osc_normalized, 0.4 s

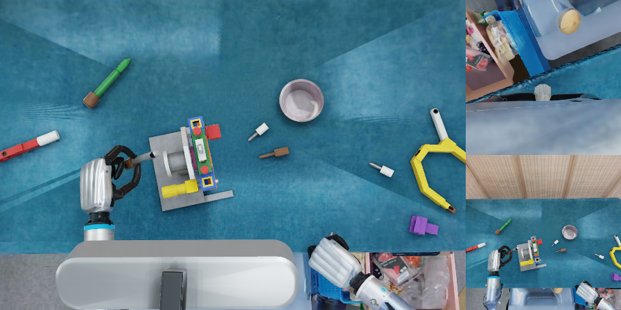R 191 -258 36, 11 -5 -99, 37 93 0, 17, tips -14 95 110, -33 107 139, -35 76 91, -47 74 74, -61 70 60. L 376 168 214, 53 -78 -32, 84 45 31, 13, tips 7 97 111, 29 106 142, 31 83 91, 43 84 73, 56 79 58. Camera 235 -33 1152, 16 0 -99, 1 -100 0

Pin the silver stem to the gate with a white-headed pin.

[0.000, 0.000, 0.000, 0.000, 0.000, 0.000, 1.00, 0.000, 0.000, 0.000, 0.000, 0.000, 0.000, 0.000, 0.000, 0.000, 0.000, 0.000, 0.000, 0.000, 0.000, 0.000, 0.088, -0.402, 0.452, -0.644, -0.096, -0.377, 1.00, 0.000, 0.000, 0.000, 0.000, 0.000, 0.000, 0.000, 0.000, 0.000, 0.000, 0.000, 0.000, 0.000, 0.000, 0.000]
